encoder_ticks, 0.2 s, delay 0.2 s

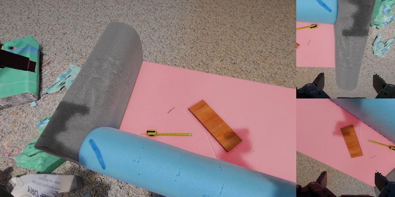R joints 50 -105 102 -101 -73 -66, 474 -415 688, 36 9 -93, -47 88 -9, 87. L joints 73 -127 113 -103 -81 -16, 373 365 723, 47 1 -88, -2 100 0, 88. Camera 196 6 1024, 46 11 -88, 24 -97 0
2622,854,3205,901,1220,1303,87,2874,604,3331,873,1121,1867,88

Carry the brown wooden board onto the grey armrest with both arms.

2685,1100,3107,834,1183,1019,87,2874,604,3331,873,1121,1867,88
